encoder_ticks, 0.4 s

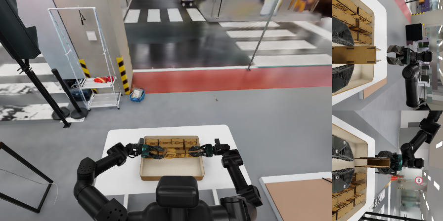R joints -22 -37 16 -76 -32 -5 83, 461 -147 216, 5 99 -12, 100 -4 4, 14. L joints -80 52 -108 -86 66 -19 -46, 461 40 214, 0 -95 -31, -100 1 0, 34. Camera -98 42 1249, 69 -3 -72, -5 -100 -1
1795,1630,2226,1180,1683,1994,2990,14,1135,2636,814,1069,2802,1830,1523,34

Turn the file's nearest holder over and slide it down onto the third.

1795,1523,2246,1056,1782,2090,2917,14,979,2619,781,969,2744,2086,1576,21
